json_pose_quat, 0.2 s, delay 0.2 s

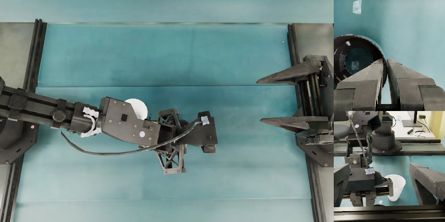R 3 -173 305, 0 100 -2, 100 0 1, 67. L -47 -39 58, 3 -36 -93, -99 -10 1, 2. Camera -126 4 693, 27 0 -96, 1 -100 1
{"right": {"position": [0.003, -0.173, 0.305], "rotation": [0.494, -0.502, -0.506, -0.498], "gripper": 0.067}, "left": {"position": [-0.047, -0.039, 0.058], "rotation": [0.127, 0.731, -0.657, 0.134], "gripper": 0.002}}

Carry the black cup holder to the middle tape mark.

{"left": {"position": [-0.044, -0.036, 0.056], "rotation": [0.124, 0.735, -0.652, 0.137], "gripper": 0.000}}
